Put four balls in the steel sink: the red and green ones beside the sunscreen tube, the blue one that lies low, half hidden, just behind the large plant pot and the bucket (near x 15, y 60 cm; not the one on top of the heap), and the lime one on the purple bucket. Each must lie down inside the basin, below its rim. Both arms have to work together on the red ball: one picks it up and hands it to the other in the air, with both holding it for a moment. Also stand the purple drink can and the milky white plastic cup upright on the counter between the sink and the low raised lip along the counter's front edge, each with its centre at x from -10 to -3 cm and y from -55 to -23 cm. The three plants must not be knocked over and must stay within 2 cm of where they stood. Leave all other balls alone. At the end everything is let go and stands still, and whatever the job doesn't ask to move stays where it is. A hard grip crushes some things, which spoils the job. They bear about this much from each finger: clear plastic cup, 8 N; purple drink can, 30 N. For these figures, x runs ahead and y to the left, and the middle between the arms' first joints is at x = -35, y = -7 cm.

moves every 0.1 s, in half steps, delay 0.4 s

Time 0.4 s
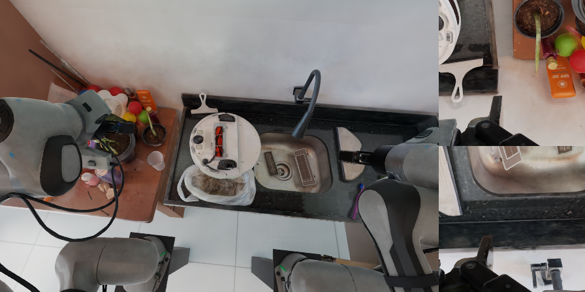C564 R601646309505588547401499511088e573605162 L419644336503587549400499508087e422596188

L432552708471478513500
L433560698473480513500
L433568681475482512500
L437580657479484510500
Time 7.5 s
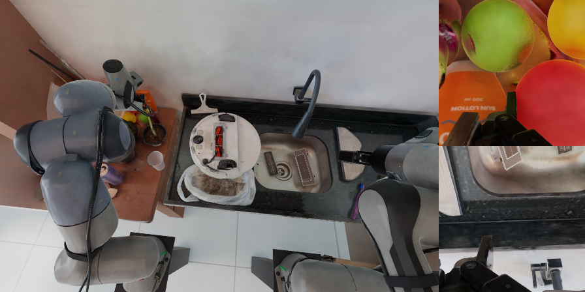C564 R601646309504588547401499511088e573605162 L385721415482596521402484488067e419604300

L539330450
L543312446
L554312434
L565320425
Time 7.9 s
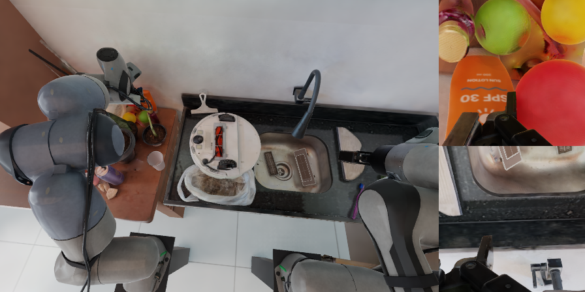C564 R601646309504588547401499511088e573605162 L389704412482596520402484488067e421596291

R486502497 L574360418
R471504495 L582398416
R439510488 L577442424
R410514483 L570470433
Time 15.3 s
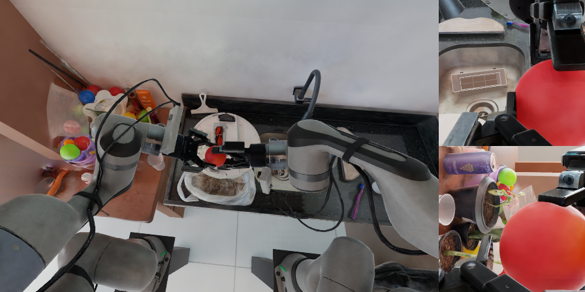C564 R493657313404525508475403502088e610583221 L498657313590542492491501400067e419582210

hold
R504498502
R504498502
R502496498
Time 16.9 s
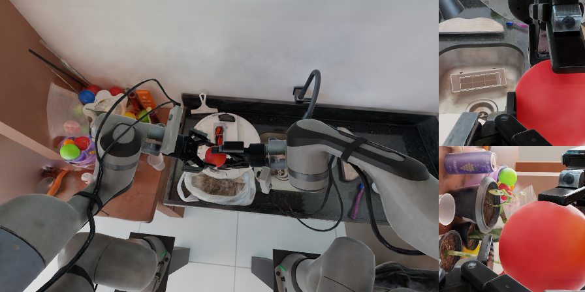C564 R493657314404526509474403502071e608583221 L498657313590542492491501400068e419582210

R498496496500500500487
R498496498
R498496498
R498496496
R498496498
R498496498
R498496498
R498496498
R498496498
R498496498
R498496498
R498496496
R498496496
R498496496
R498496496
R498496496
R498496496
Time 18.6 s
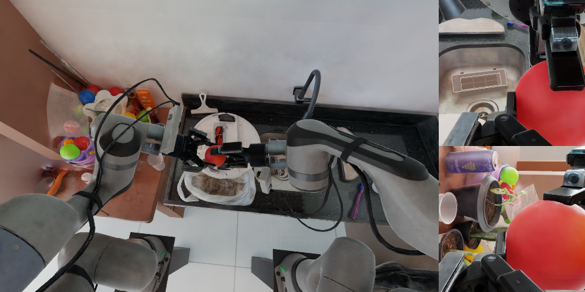C564 R493657314404526509474403502068e608582221 L498657314590542492491501400067e419582210

R498496496
R498496496 L500502496498500502520
R498496496 L500502496498500502520
R498496496 L488496497498500502520
R504498502 L474490503500500502510
R513502509 L444478507
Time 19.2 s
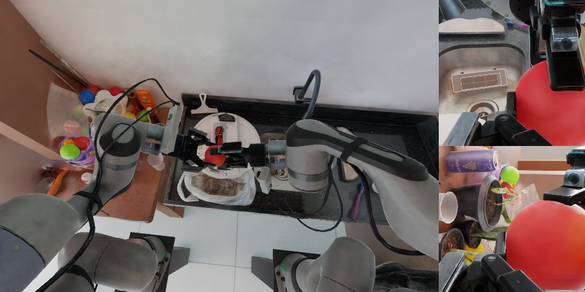C564 R493657314404526509474404502068e608582221 L498657314590542492491501400067e419582210

R515504513 L419464512
R527500509 L386450525502496504500
R539496506 L367442535505492506500
R564490500 L361452560504486518500
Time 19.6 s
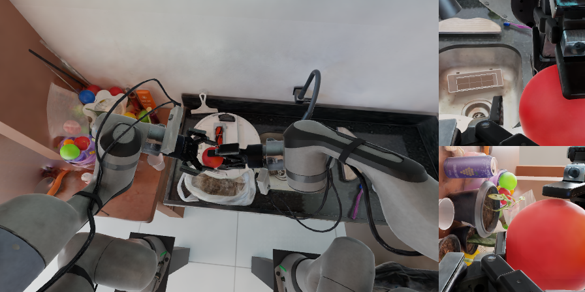C564 R491656312404526507474403501068e608583220 L497657312590542490489498401087e419582210

R585488490500498496490 L363466580503480526500
R605504480499498486490 L368484603500476538500
R612514471496498478490 L369500623496472545500
R615534467493500467490 L367514644495470551500
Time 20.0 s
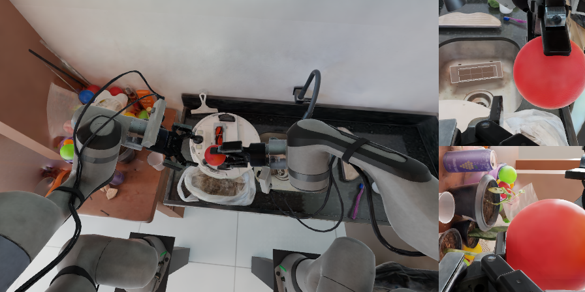C564 R495655315404526511475403503068e610583218 L481652317589545491492498400087e420582210

R615550465492500457490 L369524658493470553500
R619566466491500449490 L369526662491470555500
R625576468488502443490 L369526664491470555500
R630582471486502439490 L367524664493470555500
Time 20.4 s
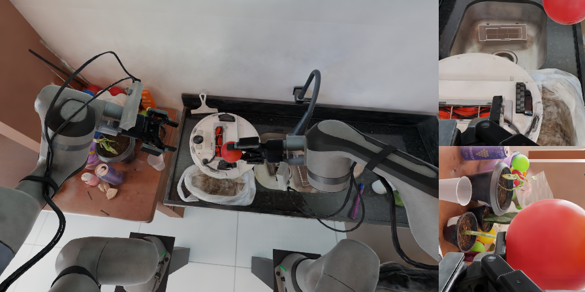C564 R511656316407535513466406506068e613586209 L463650331579561503506496400087e422581214

R634586471484504437490 L365520662493470555500
R636586473484504435490 L361520658495470553500
R638586472482504435490 L358518655495470551500
R640592474482504435490 L354526649497472547500
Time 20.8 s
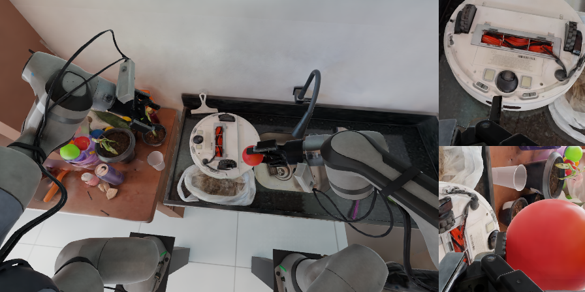C564 R529663315420558514443418510068e609588197 L446654352559580510523495403087e424578229

R643598478479506434490 L349532643496474543500
R643618486479506434490 L344546632497480534500
R646638490479506434490 L339554620499484528500
R637660503482504437490 L335568603502490520500
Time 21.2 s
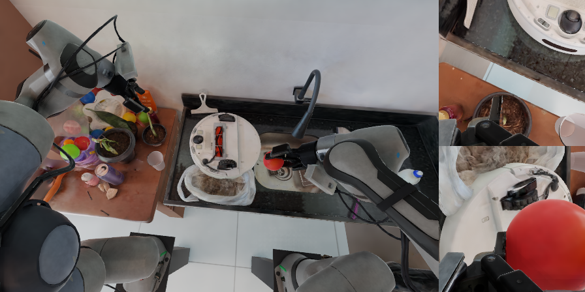C564 R549672314441579516422439517068e599587191 L428659373534593513538499408087e424577247

R630678509484502441490 L332576589501494514500
R614690517485500449490 L352584573503498510500
R600698520488500455490 L372590565503502508500
R585698528488498461490 L415598557505502506500
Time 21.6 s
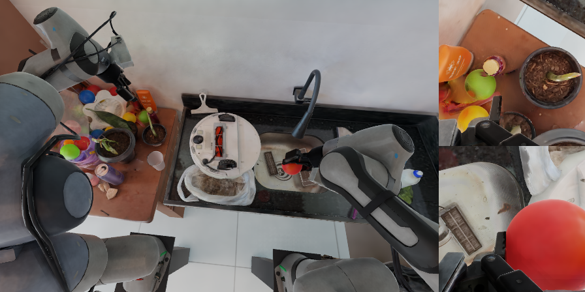C564 R569685315468593516409465524068e591584194 L408668389520597514547503412087e421581264

R574696533489498467490 L449602551506504503500
R554692541489496473490 L478604544506504501500
R541686552490494479490 L492604539508504501500
R523678566490494485490 L499592534508502501500
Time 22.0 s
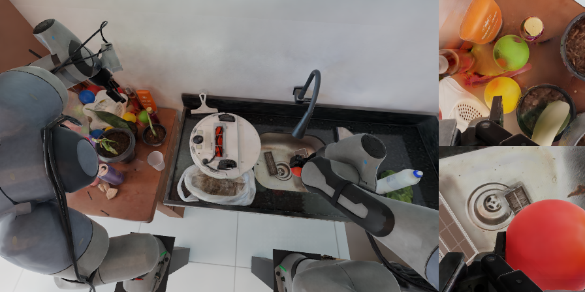C564 R584708321489598518405484527068e584579214 L391684397517598512548503413087e417588278

R510674577491492489490 L501582532508502501500
R502670578493492493490 L498560524508502501500
R501666574494492497490e525616690 L494540519508504501500
R505654556492494501490 L489514513508504501500
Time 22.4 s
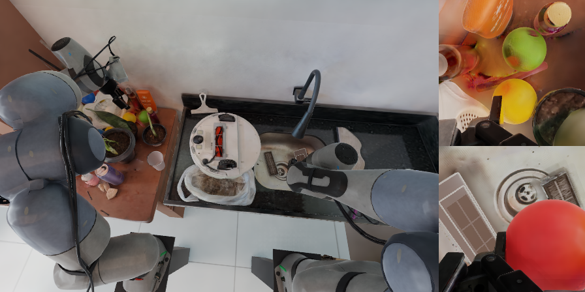C564 R590732330500598521404494529068e580582248 L390704402516598512548503412087e415594288

R508640537492494501490 L485496512508502501500
R506622520492494501490 L485486512508502501500
R501608506492492501490 L485484512508502501500
R496598496492490501490 L485484510508502501500
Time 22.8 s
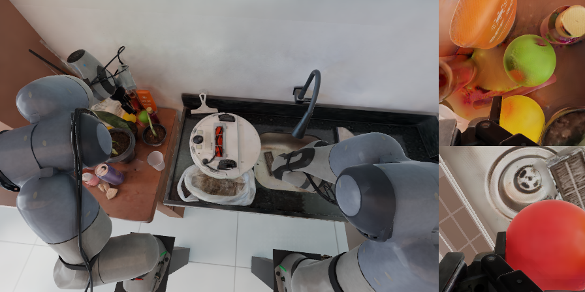C564 R589748342503597522404496529068e579592270 L392713403517598512548502412087e414597292

R495596492490490503490 L485484510508502501500
R497588490490492503490 L485484508506502501500
R499584488490492503490 L486488501
R498570484492492501490 L490490499
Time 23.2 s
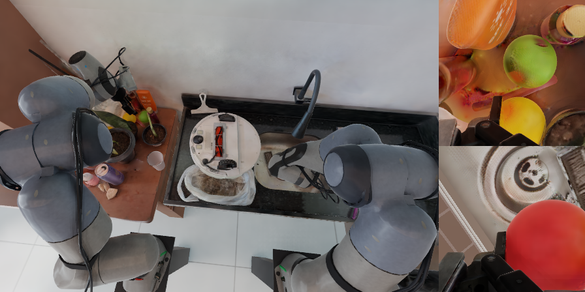C564 R591760347503597523405496529068e581602282 L392713403517598512548503412087e414598292

R498558480492490501490 L496492496
R496548476492490501490 L500494496
R495542474490490503490 L504498496
R495540474490490503490 L504500496
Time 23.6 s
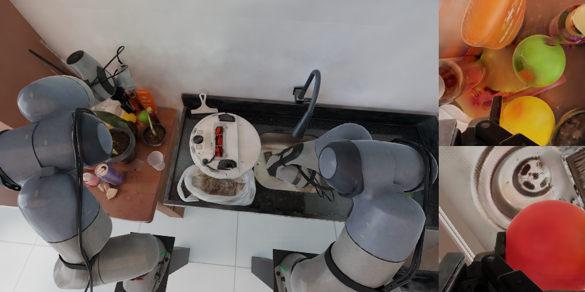C564 R591766349503597522405496530068e583607287 L390712405516598515547506412087e414598292

R495540474490490503490 L503502494
R497538474490492503490 L503502494
R498528480492496503490 L503502494
R497516490 L504502496
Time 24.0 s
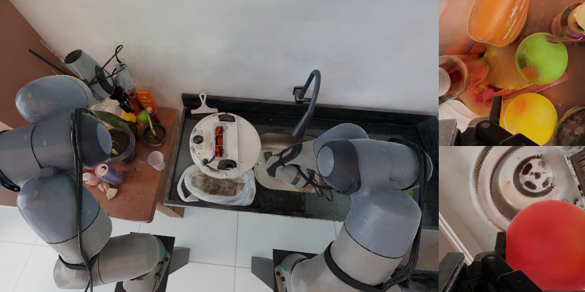C564 R591767349503597523404497529068e583610289 L390711405516597516547506412087e414597292

R498504500 L504500496
R496496504
R498492502
R500494500
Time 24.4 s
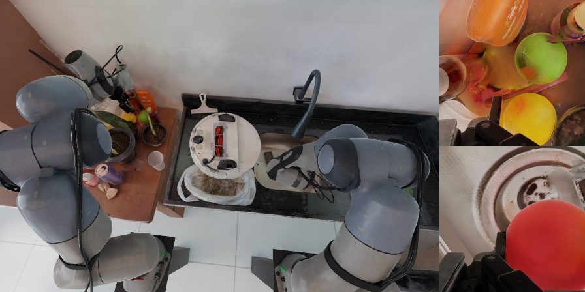C564 R591773346502598519404497527068e585612290 L390711405516598515547506412087e414597292

R500494496
R500494496
R500494496
R500494496
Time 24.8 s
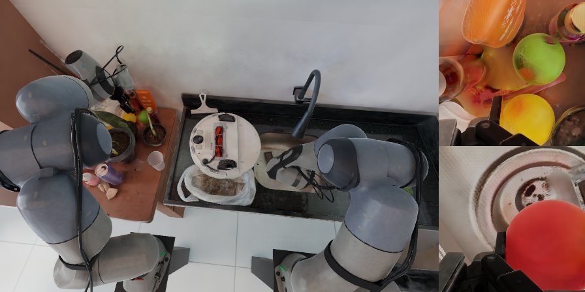C564 R590773346501598519403496526068e585613291 L390711404516598515547506412087e414597292

R500494496
R500494496
R500494496500500498514 L500502500500500500494
R500492496500500498507 L500502502500500500494
R499480492500500498507 L502514504500500500495
R501466490 L505526506
R502444484 L507552509
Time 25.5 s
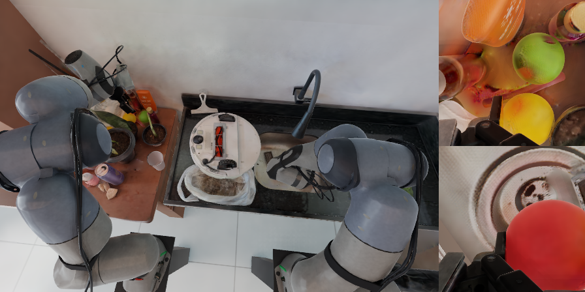C564 R590773347501598519403496526068e585612290 L390711404516598515547506412087e414597292

R504424478 L508576517
R505422473 L509596525
R505426471 L509610533502502502500
R508424461 L509606535
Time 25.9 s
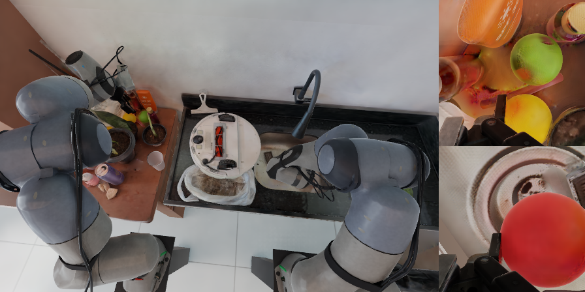C564 R590770347501598519403496525075e584609288 L391712403517598514547505412081e415598293

R512422455 L508594537
R520402440 L508576539
R527382431 L506564540
R544360419496508500500 L506558540
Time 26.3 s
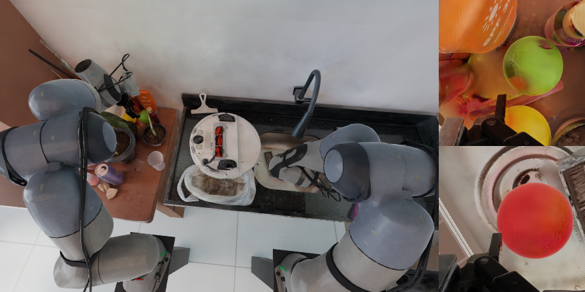C564 R590759344501598519403496524075e583600280 L393725403516598513547504412081e415602296

R560344412494508503500 L506558538
R573338408492510503500 L506556538
R582340410492514505500 L506556536
R592348413494516505500 L503544534
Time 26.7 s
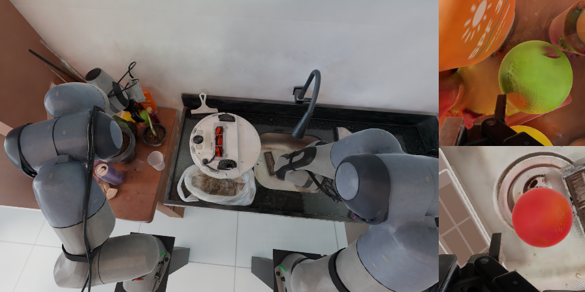C564 R594746336502599517403498526075e582590266 L394734404516598513547504412081e415607301

R601354422498516502500 L503532532
R614362431502516500500 L501522530
R622368436506514497500 L501516528
R629374439508512495500 L500514524
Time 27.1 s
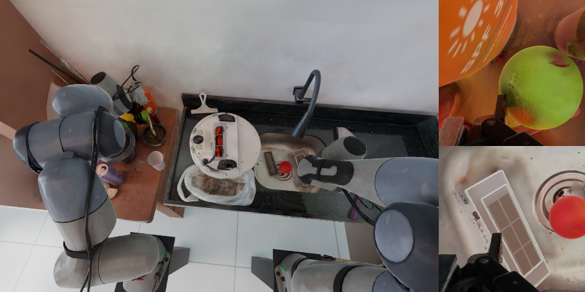C564 R607723322501600509404498529075e583579238 L395740406516598513547504412081e415610304

R635374442509510493500 L500512516
R642374448509508493500 L497508508
R646372449509508491500 L496502502
R640376454509506491500 L496498498
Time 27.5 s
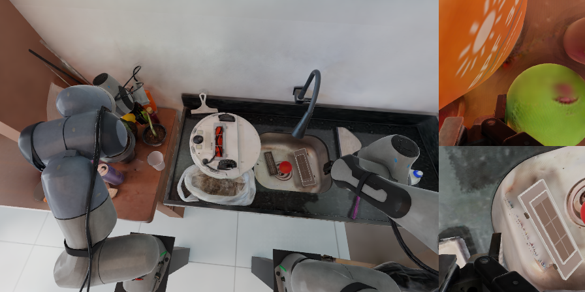C564 R624705310501600509407498536075e584578213 L395741408516598514546505412081e414612305

R637384458507506491500 L500494496
R617400466505506491500 L502494496
R604414474503504492500 L504496496
R583434484503504494500 L504496496
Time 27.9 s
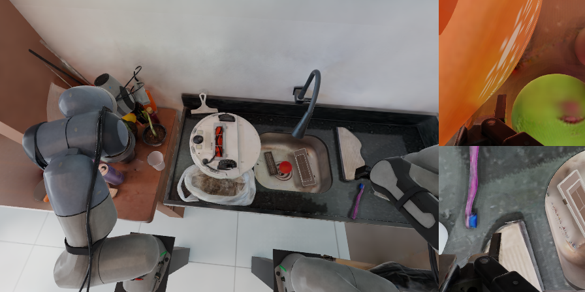C564 R643688300503599513408498540075e581581199 L395743410516598515546506412081e414614306

R567448491501502494500 L504496496
R548464497501502494500 L502496496
R536474502 L501496494
R529480505 L501496494
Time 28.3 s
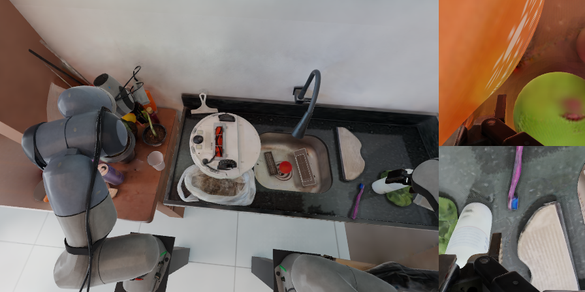C564 R656676294505599515409498542075e579582194 L395743410516598515546506412081e413614306

R527482507 L501496494
R527482507 L501496494
R527482507 L501496494
R525484506 L501496494
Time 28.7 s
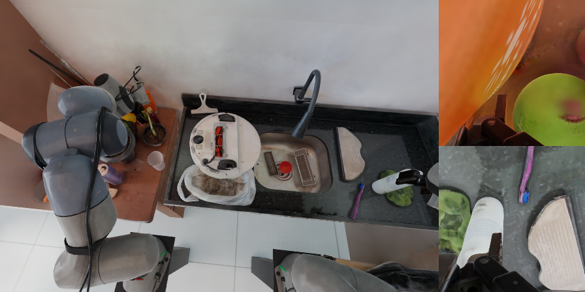C564 R659674293505599516409498542075e579582194 L395743410516597515546506412081e413614306

R519490504 L501498494
R512498503 L501498494
R506504501 L502500496
R504506502
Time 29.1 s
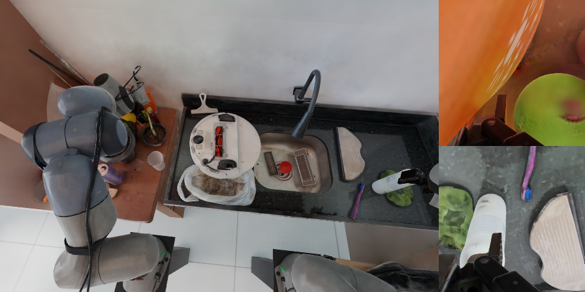C564 R661671293507598517409499542075e579582194 L395743410516597515546506412081e413614306

R502506504
R502506504
R502502504
hold
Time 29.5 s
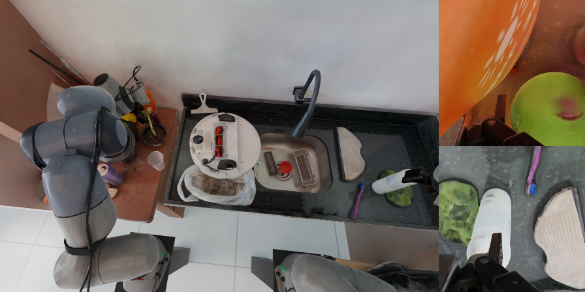C564 R662671293508598517410500543075e579582194 L395742409516598515546506412081e413613306

hold
R496498502
R496498502
R496500500
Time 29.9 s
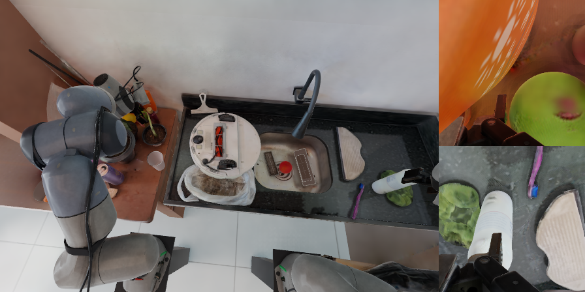C564 R663671293508599515410500543075e580582195 L395742409516598515546506412081e413613306

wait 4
L494500499500500504500
L492500499501500508500
L488500497501498512500
L486500497501498514500
L483500496502498516500
L483500494502498516500
L483498494500498516500
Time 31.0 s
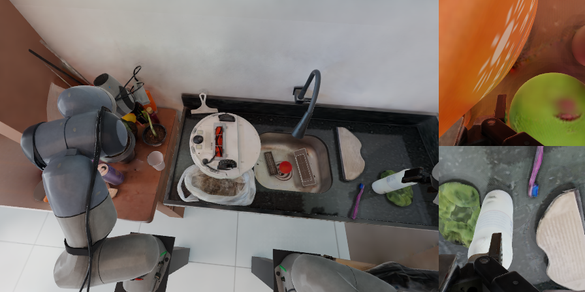C564 R663671293508599515409500543075e580581196 L395742409515598515546506411081e414613306

L483498492499498514500
L485498493499498512500
L487498493501498510500
L489498495501498508500
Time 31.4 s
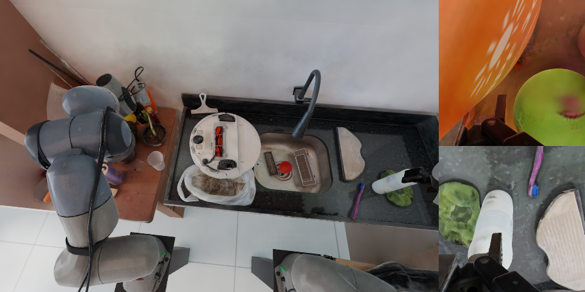C564 R663671293508599515409500543075e580581196 L394743409510598516546510412081e416613306

L491498495501498506500
L491498495501498506500
L491498495
L493498495
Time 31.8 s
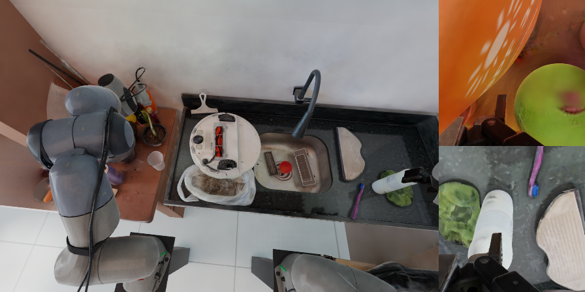C564 R663671293508599515409500543075e580581196 L393743409507598516546511412081e418613306

L498500496
hold
hold
hold
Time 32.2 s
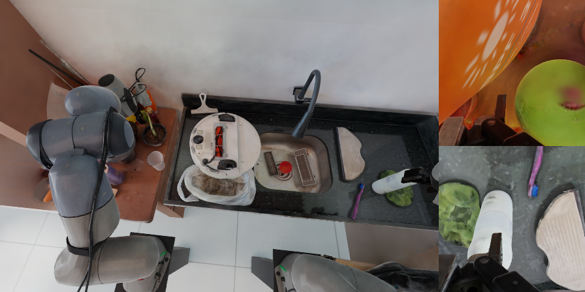C564 R662671293508599516409500542075e580582195 L392742409505598516547512412081e418612306

hold
hold
L500500502500500500473
L500500502500500500473
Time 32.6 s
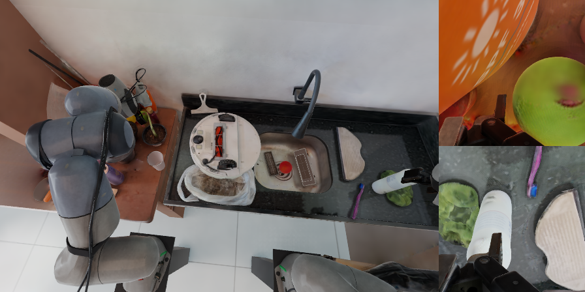C564 R662671293507598516409500542075e580582195 L392742408505599516547512412081e418612306

L500498502500500500474
L500498500500500500488
L502486500498500500488
L502472502498500500488
L506454501
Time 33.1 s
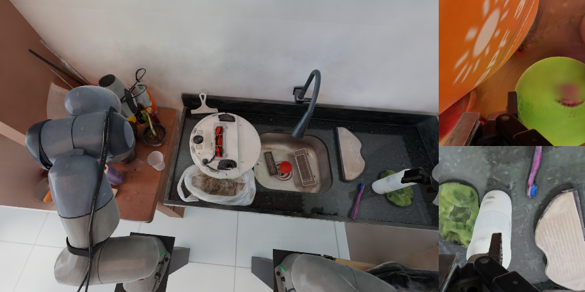C564 R662671293507598516409500542075e580582195 L392742409505599517547512412066e418612305

L510440499
L511428493
L509420489
L504406480
L499396470
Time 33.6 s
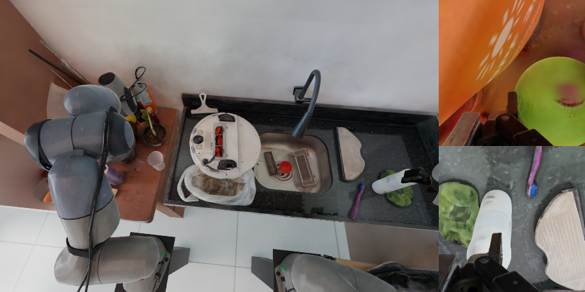C564 R662671293508598516409500542075e580582195 L392738410504598517547514413066e419610304

L496382464
L496370458
L494350454
L493334452
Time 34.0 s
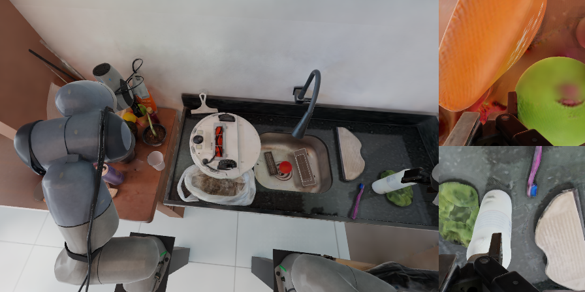C564 R662671293508598516409500542075e580582195 L392725409504598517547514413066e420603299

L501326448
L511326447
L540348442
L568370439
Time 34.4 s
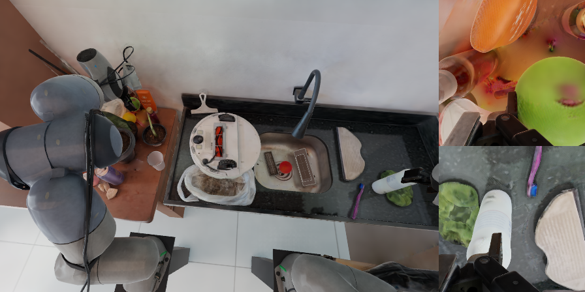C564 R662671293508598516409500542075e580582195 L390704405503599517547513413066e420594288

L608402433
L637424426
L661448418500510498490
L672462411500516500490
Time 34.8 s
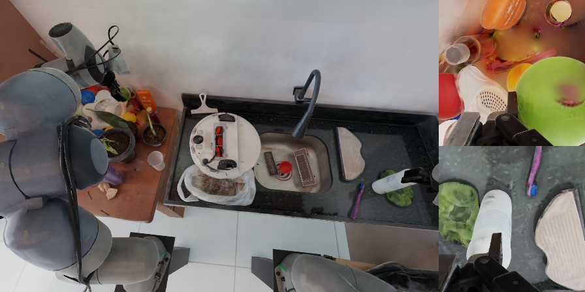C564 R662671293508598516409500542075e580582195 L392678397504599516548513413066e421585274

L673476405500526500490
L669486401502534502490
L665498401502542504490
L661506402504546504490
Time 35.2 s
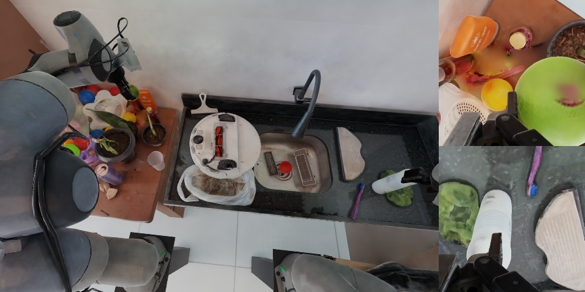C564 R662671293508598516409500543075e580582195 L414669387504599516546512412066e424580260

L660514406505552506490
L656520406507556505490
L654522408507560505490
L654522410507562505490
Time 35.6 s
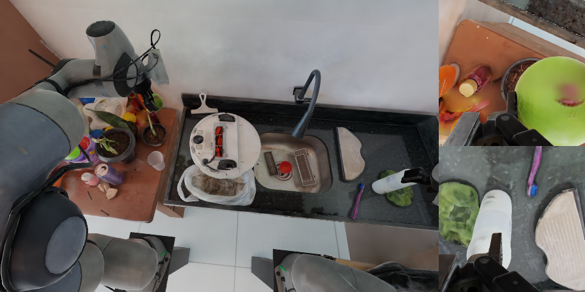C564 R662671293508598516410500543075e580582195 L441669372506599514529512405066e425577247

L654522410507564505490
L656520412504564504490
L659522416504560504490
L661524420504558502490
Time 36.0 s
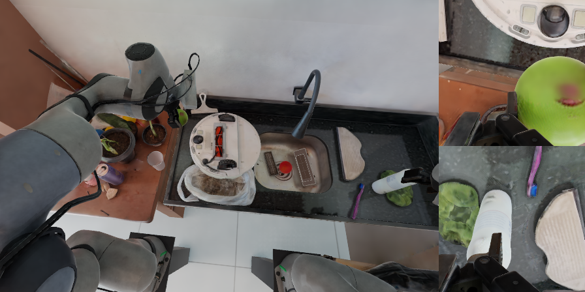C564 R662671293508598516410500543075e580582195 L465674357507599513502513401066e426577239

L666532427504552500490
L670542433502546500490
L674556447500538500490
L681570456498532500490
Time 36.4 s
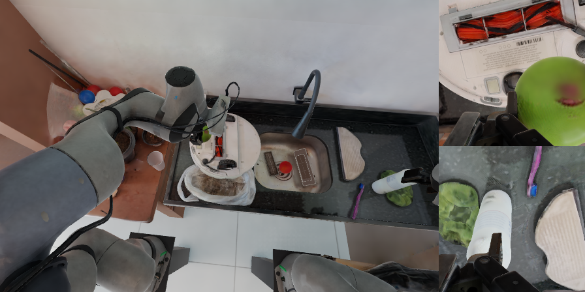C564 R662671293508598516410500543075e580582195 L489679342507599512473514405066e428577236

L684582472496520498490
L691588483496514498490
L686588494496508498490
L682586496496504498490
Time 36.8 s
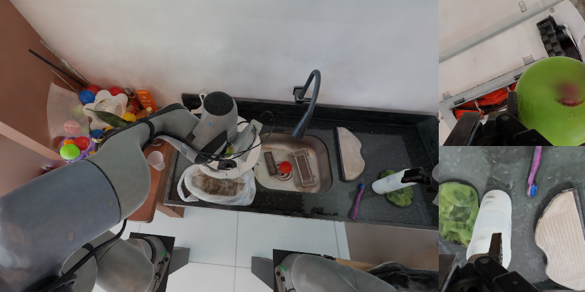C564 R662671293507598516410500543075e580582195 L511686329508599514454516413066e433577240

L661574502494502497490
L643564504494500497490
L611544509496500496490
L588530511
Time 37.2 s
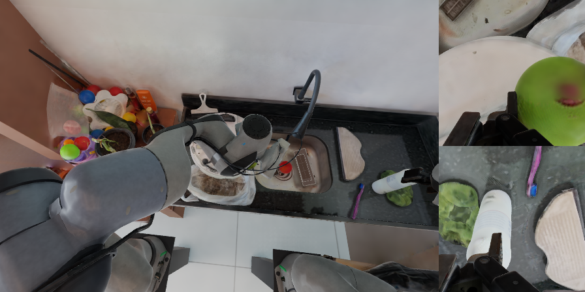C564 R662671293507598516410500543075e580582195 L534698323508599514449516416066e443580252

L562514514
L542504516
L530498517
L526496516
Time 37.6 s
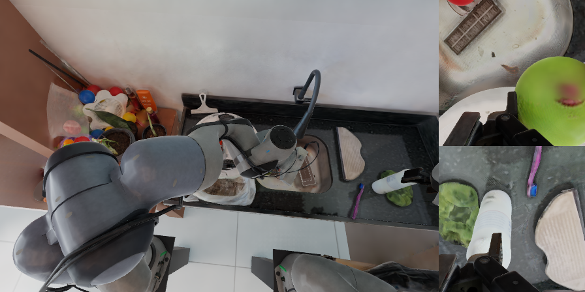C564 R662671293507598516410500543075e580582195 L549707321508599512449514415066e453585262

L526498516
L524498516
L521500514
L515504509
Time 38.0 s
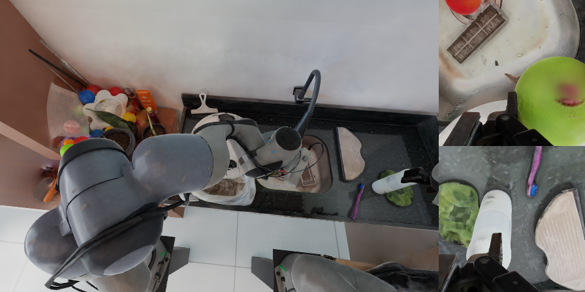C564 R662671293507598516410500543075e580582195 L552708321508599512449515415066e455586265

L509506505
L502504502
hold
L496496498
